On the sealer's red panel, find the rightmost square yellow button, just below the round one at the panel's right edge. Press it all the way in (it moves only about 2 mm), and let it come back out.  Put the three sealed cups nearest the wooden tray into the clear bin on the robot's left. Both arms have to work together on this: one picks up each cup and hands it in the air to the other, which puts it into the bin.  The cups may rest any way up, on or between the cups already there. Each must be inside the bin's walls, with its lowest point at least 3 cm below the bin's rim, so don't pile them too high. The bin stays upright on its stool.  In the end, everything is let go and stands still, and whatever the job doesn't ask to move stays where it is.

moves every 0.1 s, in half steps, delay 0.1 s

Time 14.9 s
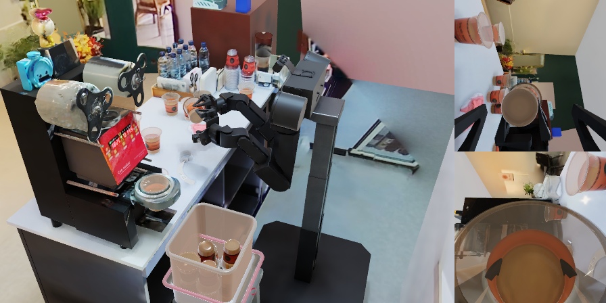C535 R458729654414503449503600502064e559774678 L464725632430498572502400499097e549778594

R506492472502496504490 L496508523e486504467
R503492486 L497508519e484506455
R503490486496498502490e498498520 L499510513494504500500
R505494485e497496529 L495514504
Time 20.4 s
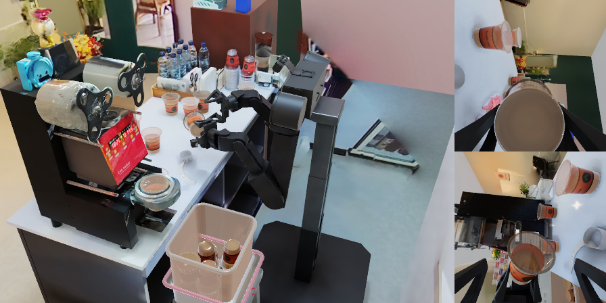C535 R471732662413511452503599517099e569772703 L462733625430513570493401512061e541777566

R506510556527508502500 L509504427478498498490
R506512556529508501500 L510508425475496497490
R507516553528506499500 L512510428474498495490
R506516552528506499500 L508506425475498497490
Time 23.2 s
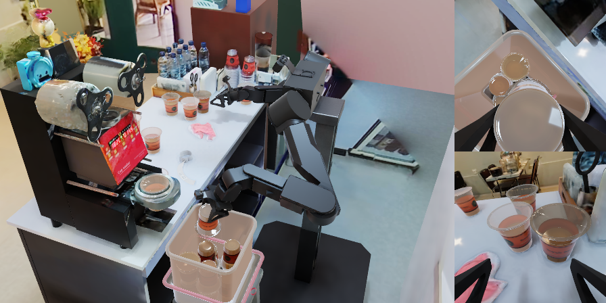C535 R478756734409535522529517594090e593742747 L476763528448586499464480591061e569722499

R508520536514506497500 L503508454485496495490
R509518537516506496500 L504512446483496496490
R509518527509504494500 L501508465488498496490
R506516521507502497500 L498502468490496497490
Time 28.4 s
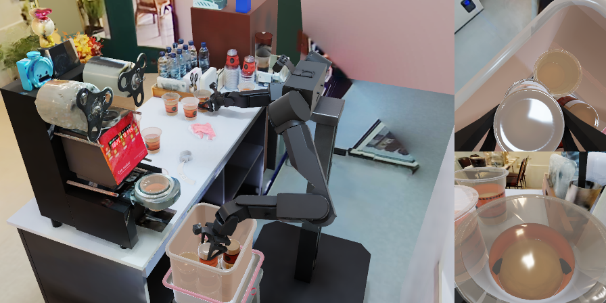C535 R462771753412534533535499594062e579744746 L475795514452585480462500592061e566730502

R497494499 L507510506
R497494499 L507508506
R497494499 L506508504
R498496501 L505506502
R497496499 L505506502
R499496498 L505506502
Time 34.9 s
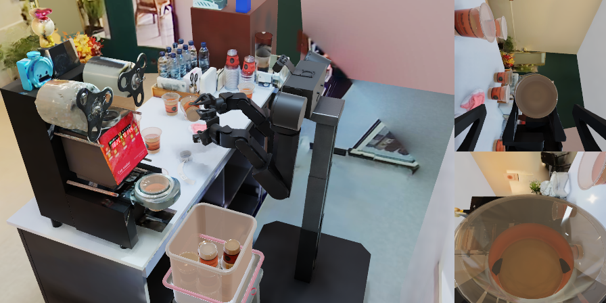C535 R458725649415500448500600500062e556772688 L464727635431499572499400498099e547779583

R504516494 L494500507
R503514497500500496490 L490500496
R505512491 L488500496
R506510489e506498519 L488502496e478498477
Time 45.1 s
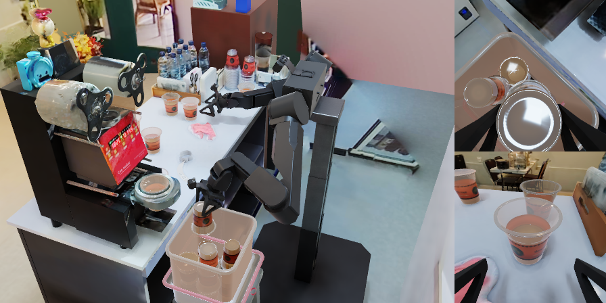C535 R463763730408534521522499598099e577740748 L470769540451585480463500593062e534715497

R458518498 L510574498503496497490e540566518
R455520497 L508572499e539566521
R472516496 L510554503505496496490
R472516496 L508546503
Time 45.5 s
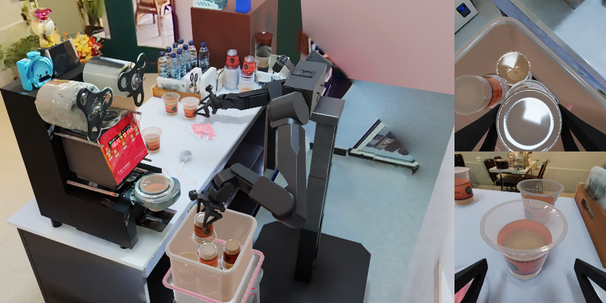C535 R457765732408533521522498598099e572740747 L471781539452585479462501592062e539724499

R471514492 L500540506
R469512493 L503540507
R473510492 L504534509
R477512490 L497526510
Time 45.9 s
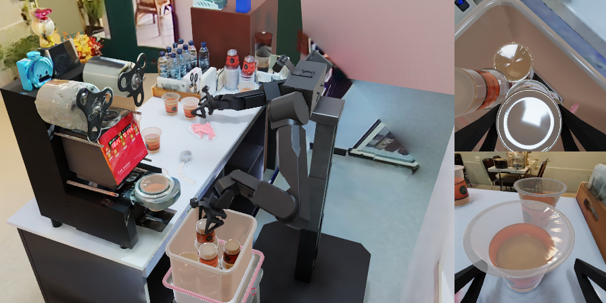C535 R452767733408533521522498597099e568741746 L472788539453586479462502592062e542728501

R478510489 L497524510
R481506486 L497518510
R482506488 L497516510
R482508488 L497516510
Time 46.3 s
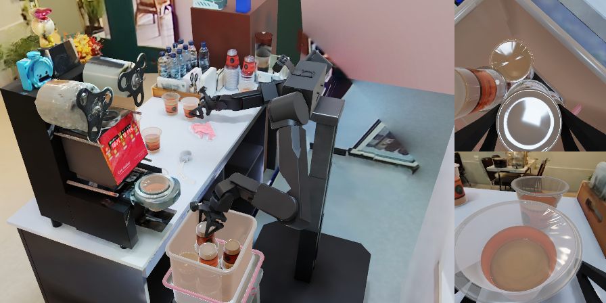C535 R450768734408533522523498597099e566741745 L472792538453586479462502592062e543731502

R479508487 L500518511
R481508486 L498514512
R483506485 L498512512
R488504486496498502460 L500510511e511520511
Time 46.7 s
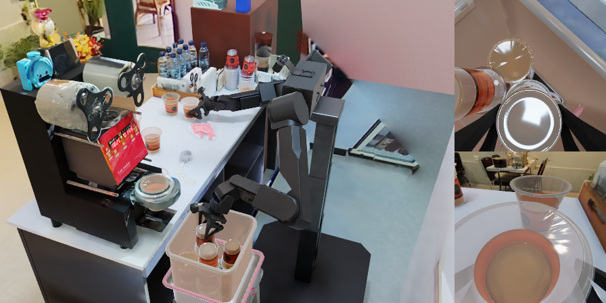C535 R447769735408533522523498597099e564741744 L472794538453586479462502592062e544732502

R491502484496498502460 L502510510e513520510
R494502485496500500460 L502510510
R494502485496500500460 L504510509
R493502483496498502460 L504508509
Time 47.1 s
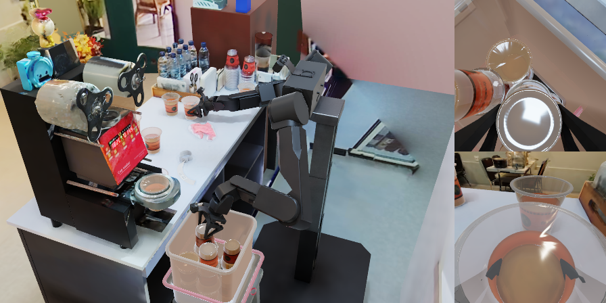C535 R447769735408533522522498597064e563741744 L471794539452585479462502593062e544733503

R493502483496498502460 L504508509
R496502484496498500460 L503506507
R498502490 L502504506
R500502494 L502504504
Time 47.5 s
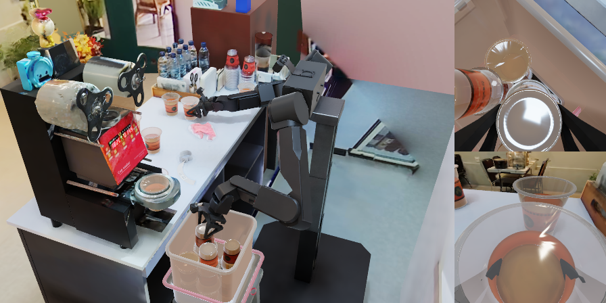C535 R446769734408533521522500597064e563741744 L471794539452585479461501592062e545734503

R500502494 L502504504
R500502496 L503504501
R500502496 L503504501
L503502501
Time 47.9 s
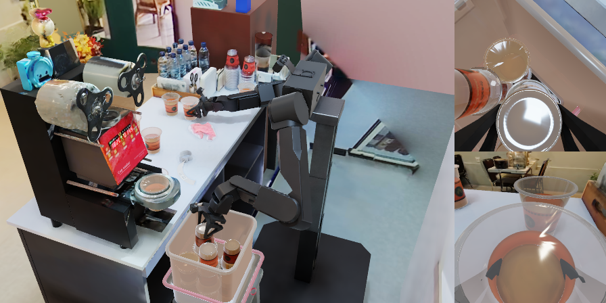C535 R446769733408533521522500598064e563741744 L471794539452585480461500592062e545735504

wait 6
R500490500 L503502501502500499521
R500478500498500501490 L503502501500500500521
R503468497494500500490 L500498500500500500518
R503458492492498501490 L492490497
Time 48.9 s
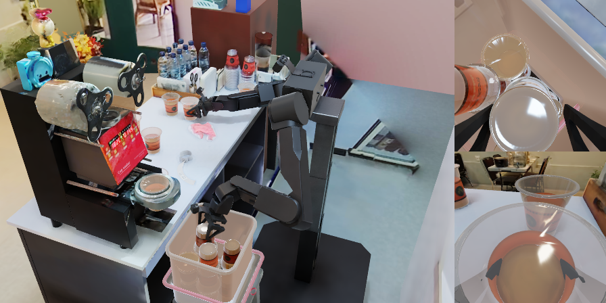C535 R446769732409535520522502598064e562741744 L472796541453586481462500592079e545735504

R501442493489498505490 L491466493
R500428494486498508490 L494450496
R501418493484496509490 L491422506503504507505
R503418490480496508490 L495406515508506510505
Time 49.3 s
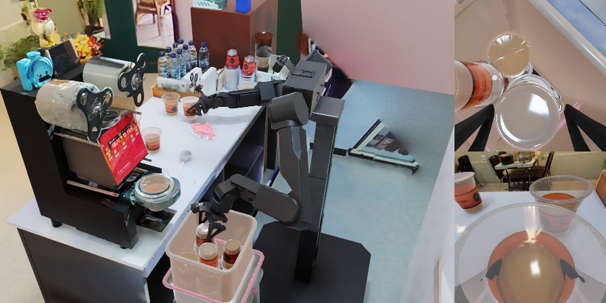C535 R446764726409539512519514597064e563741744 L473792540455587480460500591081e545733503

R505424487480498508490 L510412530517506510512
R505432481479498506490 L512418540523506514510
R507442469479496506490 L511428547526506515511e550514506
R507448465479496506490e504518488 L511438554529504514507
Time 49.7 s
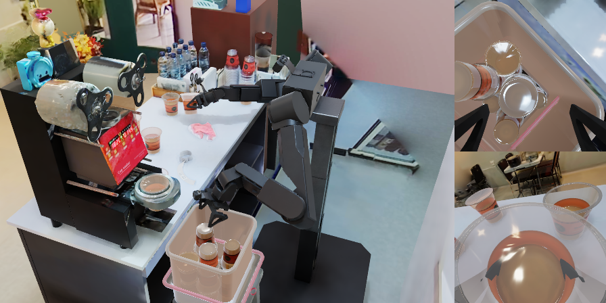C535 R447755721409540503516531594064e563741744 L474778545450586491462487591094e548729501

R506458452476494505490e502528480 L499438556529504514505
R508466445473494507490 L489436558529506514500
R511472448474494504490 L481434560531504518500
R512470454476496504490 L476432562534502519500
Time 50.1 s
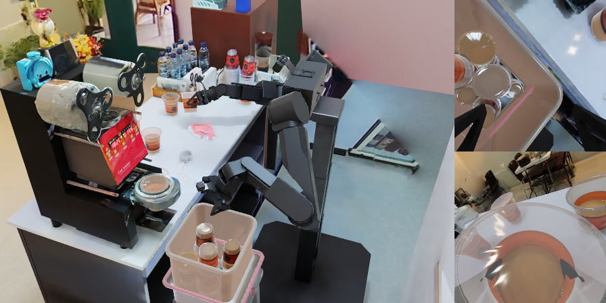C535 R448749711408539491512548587064e563745740 L475769555446584510464467587099e554735504

R509466453476496505490 L479434560531504518500
R509468449476496505490 L478432558528504517500
R512470450476496505490 L480434558528504517500e477554544
R512470450476494504490 L479432560531504518500e475560549
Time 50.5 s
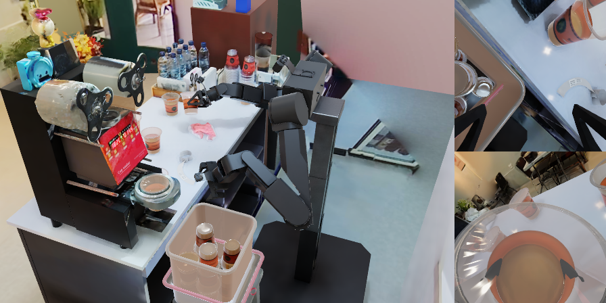C535 R450745701408536482510563577064e562750736 L472760566441576528469447579099e552744510

R511470452476496504490 L480436556531500518500
R509468453476496505490 L484436556528502517500
R510468451474496506490 L485438558528504517500
R512470454476496504490 L489440563530504516500
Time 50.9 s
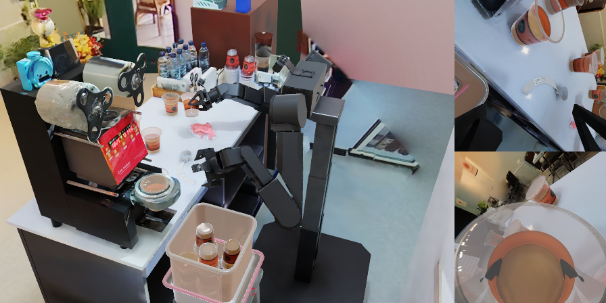C535 R451742690410532472507576564064e560755729 L467750577436564543474430566099e547755520

R512470454476496504490 L493450563532502515500
R511470452474496504490e496534448 L497454568530504516500e481558586
R513472452474496504490e496536441 L501460571529504514500
R511474452474496504490 L500458574530504516500
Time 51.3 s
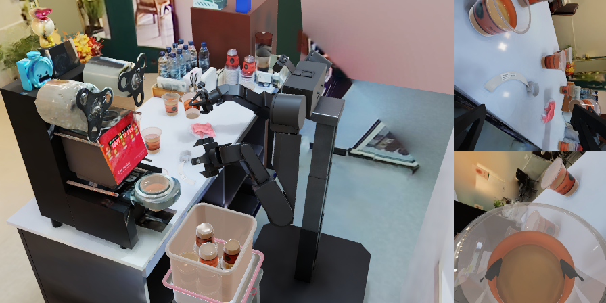C535 R453738680411526463505587549064e559761721 L465743590432549555480416550099e543765535

R512472456476496504490 L504460574532504515500
R511472459475498502490 L506462573531502513500
R512472454475498502490 L503462572531504513500
R512472454476496504490 L503460570529504514500
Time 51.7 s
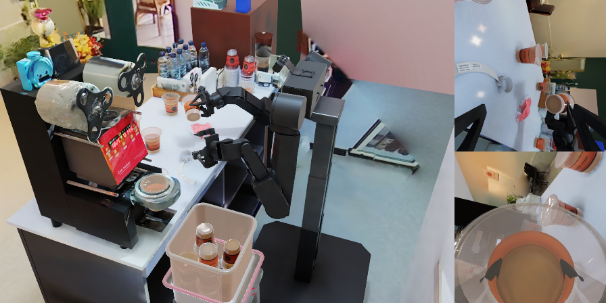C535 R454735669413518455504595532064e557766710 L465737604430530565488406531099e544774554

R512472456476496504490 L501468566531502511500
R511476459476498504490 L503468570531504511500e525518613
R510476457476498504490 L497478566526502507500e523512603
R512478454477498503490 L492480564524500505500
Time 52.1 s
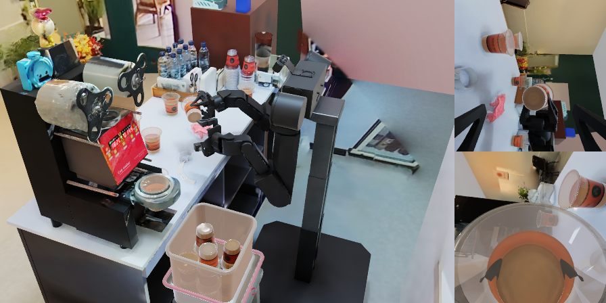C535 R456731659414509449502599514064e557770699 L466730618430510571497401511099e548779574

R511482463484500502490 L489486558515502505500
R510486472490500502490 L489494552509500501500
R510490481494500500490 L489494541505500502500e486500503
R508492488e502498510 L495496524e487500484
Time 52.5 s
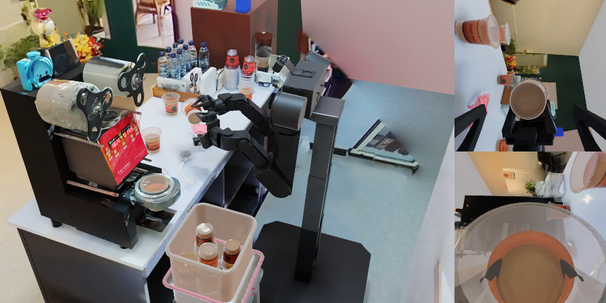C535 R457729651415504448502600504064e557772690 L464727630430501572499400500099e549779586

R508492488497500503490e502498516 L496502517
R507496491 L491504510
R506500500503502501490 L491502515
R506500500 L490498513e478500477
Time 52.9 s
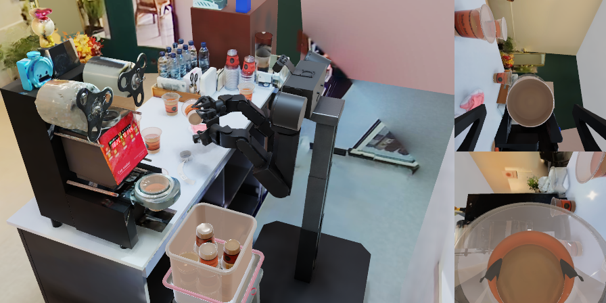C535 R458728648415501447502600500064e556772689 L464728635431500573499400499099e548779586

R506496498501500502490 L491496510e475500471
R506498500e502496525 L496500506
R506498498e502496527 L492500501
R506504498 L491498506
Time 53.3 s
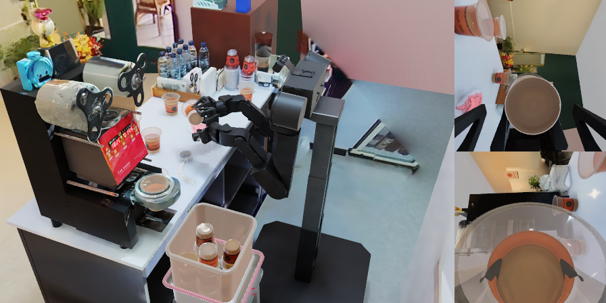C535 R458727645416500446502600497064e556772690 L464727638431499572499400498099e546779584

R502498506 L491500506e480498478
R502496506 L493500499e484498476
R503496507 L498502494
R502494510 L494500490
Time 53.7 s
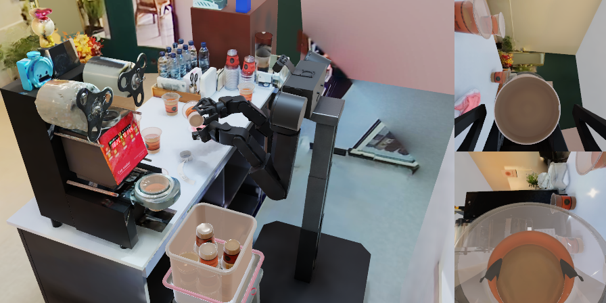C535 R459728645416501446502600498064e557772691 L463727640431499573499400498099e544779582

R504494509 L494500490
R503496507 L494500490
R500498506 L494500491
R499498503 L496498495
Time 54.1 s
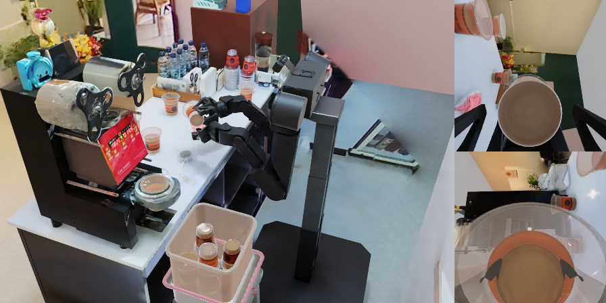C535 R459728645416501446502600499064e557772691 L463727639431499573500400499099e544779582

L497498497
hold
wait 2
L495500504
L493500509
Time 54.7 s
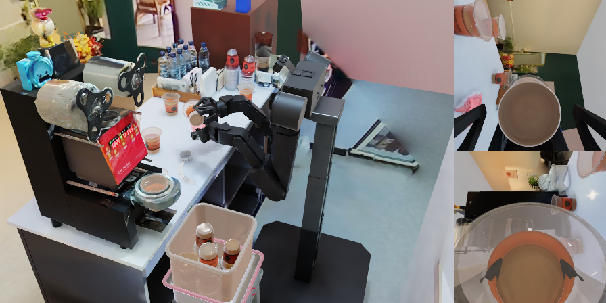C535 R459727645415501447501600499064e557772692 L463727639431499572500400499099e543779581

L493500509
L494502511e485498489
L495500513e483498485
L500502511500504500460
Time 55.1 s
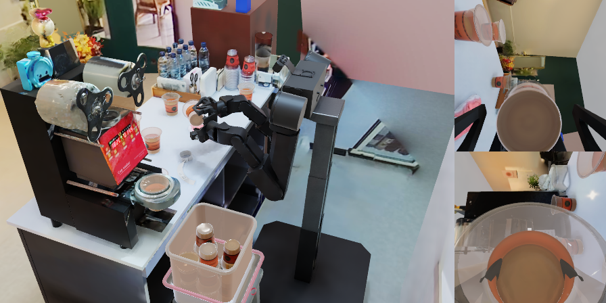C535 R459727645415501447501600500064e557772692 L460727640429499571500400499099e542779581

L500500506502502499460
L505502507501502497460
L505500507501502497460
L505498507502502499460
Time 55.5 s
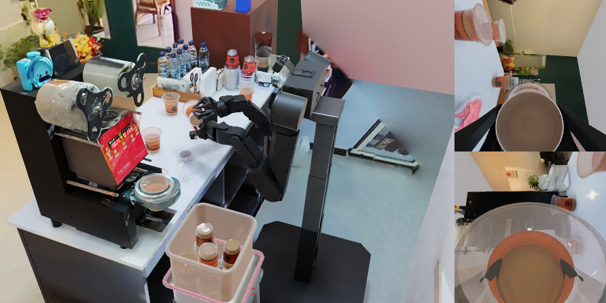C535 R459727645415501447501600500064e557772692 L460727640430500571500400500061e540779580

L505498507502502499460
L504500505502502499460
L504498505
L504500505
L503500503
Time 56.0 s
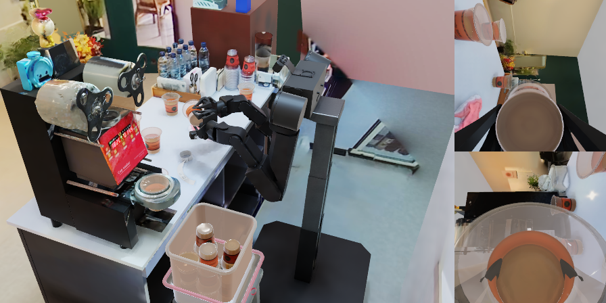C535 R459727646415501447501600500064e557772692 L460727640429500571500400500061e540779580

hold
hold
R500500500500500500537
R500500500500500500537
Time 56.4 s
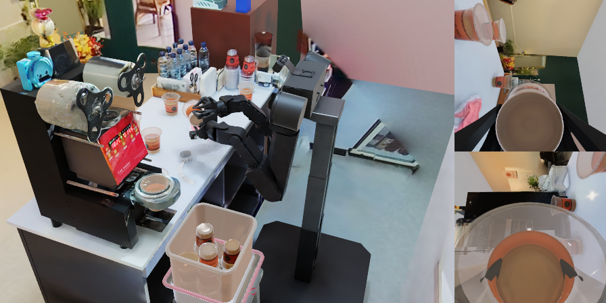C535 R459727646415501447501600500066e557772692 L460727640429500571500400500061e540779580

R500502500499500498531
R498506501499500498511
hold
R498506501
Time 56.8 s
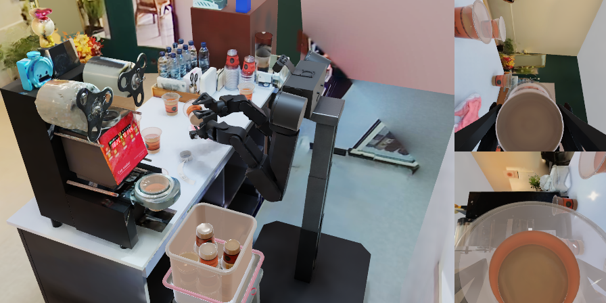C535 R459727646415500447500600500099e557772692 L460727641430500572500400500061e540779580

R498506501
R512504508
R526502515
R544500529 L502500484
R554504538502502499500 L507500469e503498466
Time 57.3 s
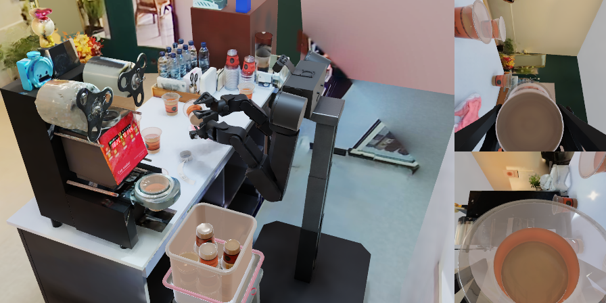C535 R461726647416500446500600500099e558772693 L461727641430500572500400500061e540779579

R556506548509508501500 L509502449493500499490e500496448
R556500553513510505500 L511504431485498500490
R550498559520514507500 L509496421482494503490
R541502568528518506500 L514500423478494498490
